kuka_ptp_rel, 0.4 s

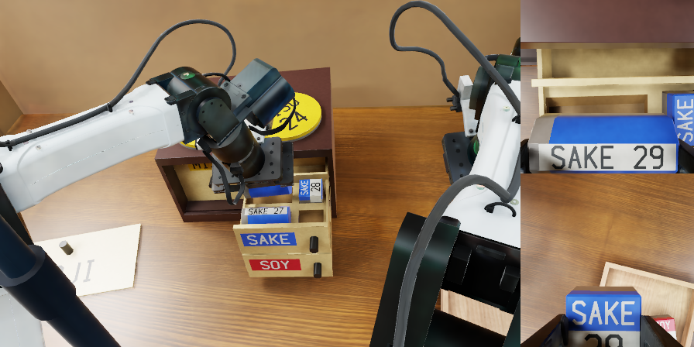R joints -20 85 80 -59 -13 -27, 346 -330 215, 46 8 -89, 16 -99 0, 37. L joints -43 112 104 -63 -13 -45, 356 -31 179, 38 -7 -92, 8 -99 11, 76. Camera -116 -201 700, 66 24 -71, 18 -97 -16

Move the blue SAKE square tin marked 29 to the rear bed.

R: PTP_REL {A1 0.00, A2 0.00, A3 0.06, A4 0.00, A5 0.00, A6 0.00}
R: GRIP(0.0)
L: PTP_REL {A1 0.00, A2 0.47, A3 0.84, A4 -0.78, A5 -0.07, A6 -0.25}
L: GRIP(34.8)
